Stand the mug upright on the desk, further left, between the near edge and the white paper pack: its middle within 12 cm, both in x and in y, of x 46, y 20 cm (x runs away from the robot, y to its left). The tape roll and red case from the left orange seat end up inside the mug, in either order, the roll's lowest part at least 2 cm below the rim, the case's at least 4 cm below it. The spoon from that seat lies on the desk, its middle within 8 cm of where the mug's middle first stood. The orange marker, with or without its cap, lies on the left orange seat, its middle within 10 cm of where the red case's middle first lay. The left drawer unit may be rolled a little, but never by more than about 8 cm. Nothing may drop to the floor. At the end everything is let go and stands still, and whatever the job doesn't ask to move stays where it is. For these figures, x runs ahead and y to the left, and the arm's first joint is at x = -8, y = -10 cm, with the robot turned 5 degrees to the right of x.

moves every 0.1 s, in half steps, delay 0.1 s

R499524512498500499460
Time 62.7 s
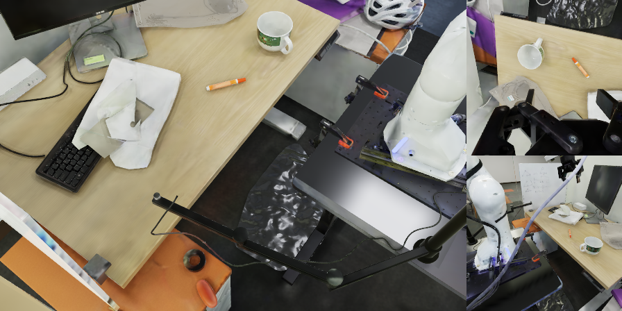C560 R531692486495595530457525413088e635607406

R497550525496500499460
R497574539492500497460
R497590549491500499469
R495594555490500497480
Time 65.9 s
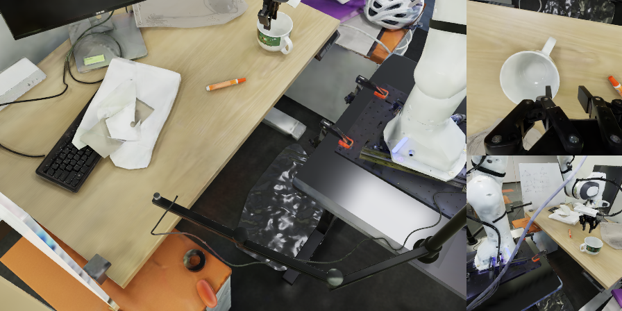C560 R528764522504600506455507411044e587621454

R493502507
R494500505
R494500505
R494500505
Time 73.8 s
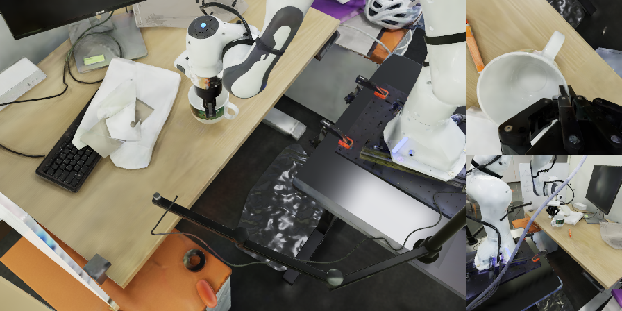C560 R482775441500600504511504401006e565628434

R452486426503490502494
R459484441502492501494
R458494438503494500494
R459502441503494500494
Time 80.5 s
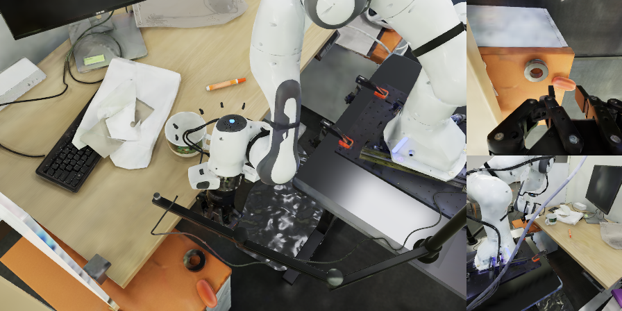C560 R488802363487591460584489447036e545658434

R513560440483478513500
R509562435485474514500
R509566425484470516500
R507554441488478513500
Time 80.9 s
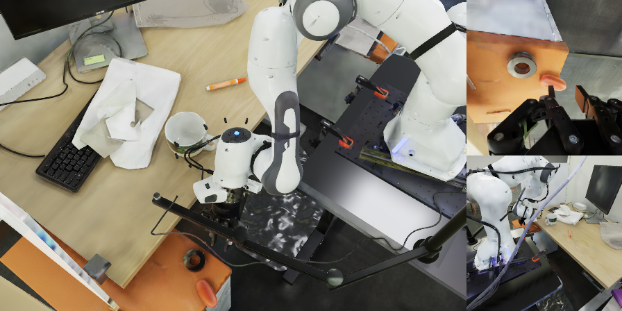C560 R491811353488587451592491461036e542671436

R501554440490478515500
R497552442492478514500
R496550440492476514500
R496548443493478513500
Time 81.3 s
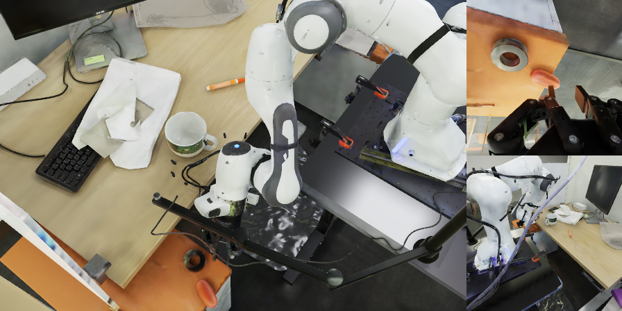C560 R491816345488583446596495471036e541681436

R501542457496482509500
R500540466500484507500
R501536471501486506500
R500534473503486507500
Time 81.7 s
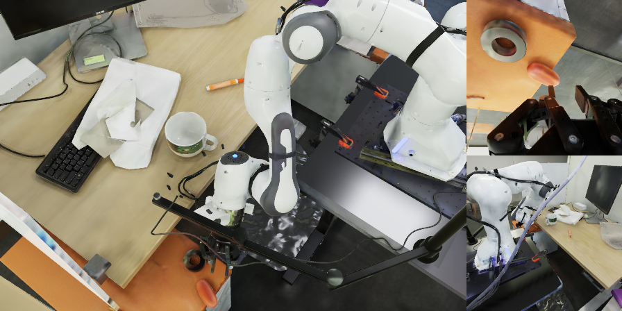C560 R490820340488581443597498477036e541688436

R501532474503486507500
R505532476504486505500
R506532475502488504500
R507530476502488504500
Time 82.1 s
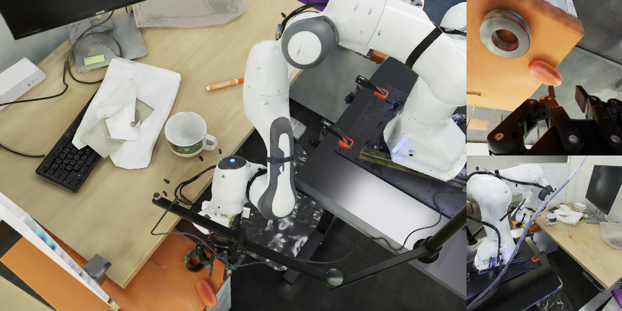C560 R488821337488581442598501481036e541692435

R508528479503488502500
R510526483503490502500
R511522488504492501500
R511520491504494501500
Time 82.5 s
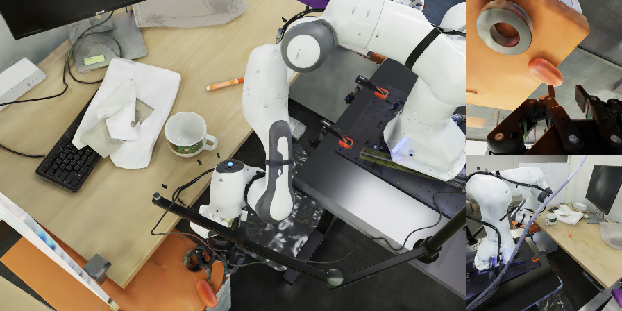C560 R488823335489580441599502484036e541695435

R513520492504494501500
R513518492504494501500
R512516494
R508514499
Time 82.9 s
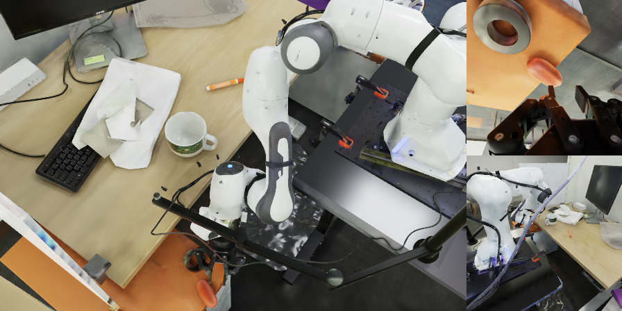C560 R488824334490580441599502486036e541696434

R505510503
R501506506
R499500504
R498498503
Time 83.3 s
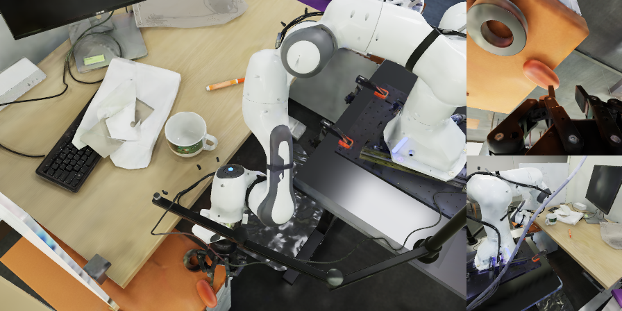C560 R489826334490581442599503488036e541696433

hold
hold
hold
hold
hold
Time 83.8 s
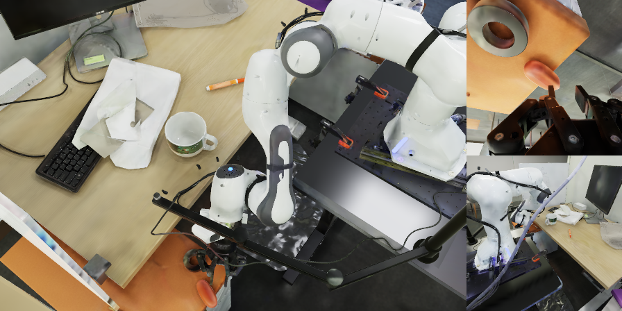C560 R489826334490581442599503487036e541696433

hold
hold
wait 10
R504500501
R498508489499494502540
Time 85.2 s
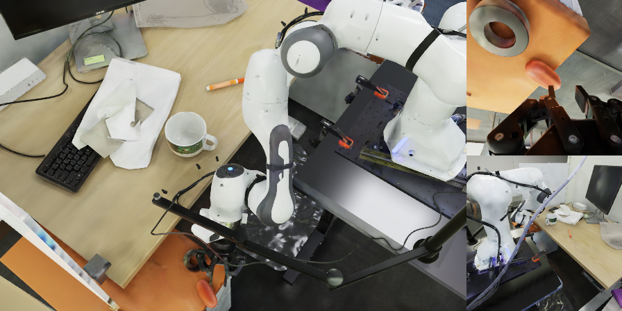C560 R489825334490581442599503487036e541696433

R493518478499490504540
R483530473500486507540
R473542469499482509533
R466548468499484509524
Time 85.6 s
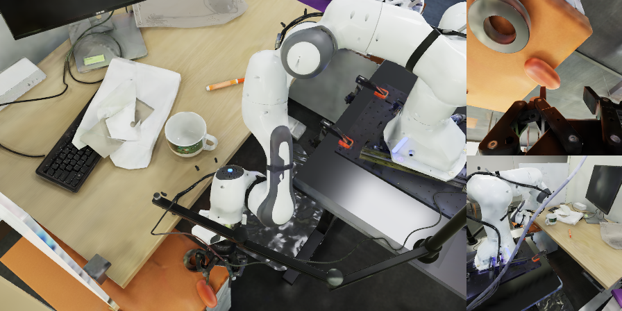C560 R488826333491582443600506492067e541698432

R467548471497486508514e512574487
R471542479497490505506
R474538484496492502500
R475534490497494500500
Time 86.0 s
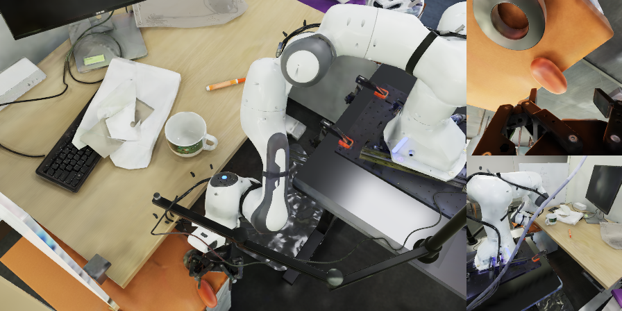C560 R485830330491582443600509498082e541703430

R474532491
R475530494
R477530494496498499500
R480530493494498498500
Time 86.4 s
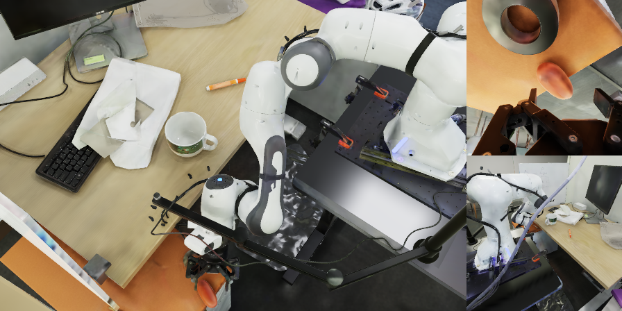C560 R483832331491582444599510499082e542705429

R485526494494498498500e507532490
R487522493494498498500e507526490
R490518493494498498500
R494514491
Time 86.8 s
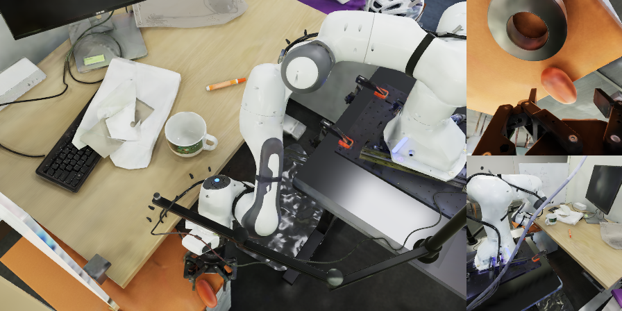C560 R482834331492582443599510500082e542707429

R494514491
R495514494
R495512494
R496510495
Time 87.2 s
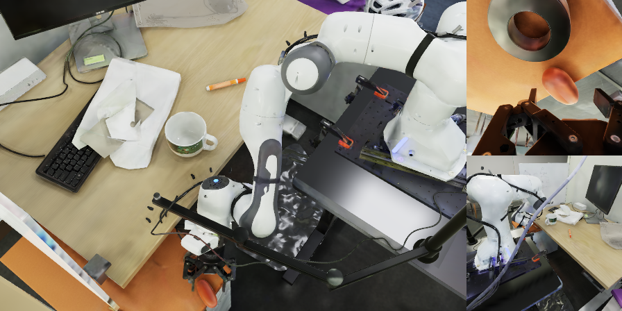C560 R481835330492581442600510500082e542708428

R498506496
hold
hold
R500498503
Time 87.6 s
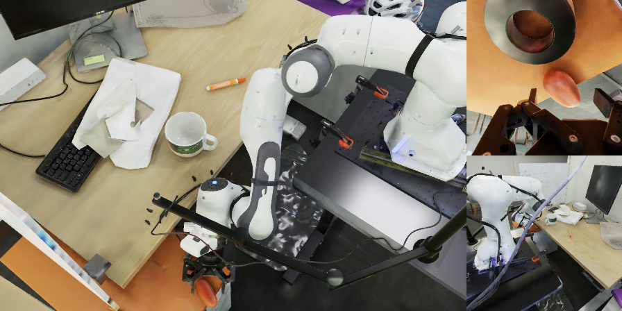C560 R481836329492581441600510500082e543710428

R502496504
R502496504
R503496502
R503498502
